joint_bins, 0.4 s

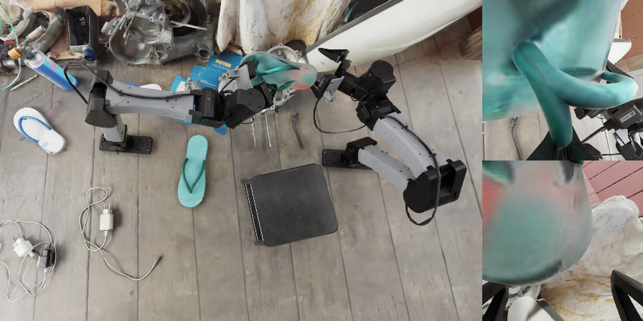R joints 22 48 23 15 -35 -66, 239 -232 236, 52 84 -13, 47 -16 87, 97. L joints -87 111 97 -15 -41 -83, 142 -99 262, 70 -61 -38, -6 -57 82, 4. Camera -204 -29 890, 19 1 -98, 7 -100 0

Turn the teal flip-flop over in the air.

128 129 128 129 128 128 254 128 128 127 130 128 129 0
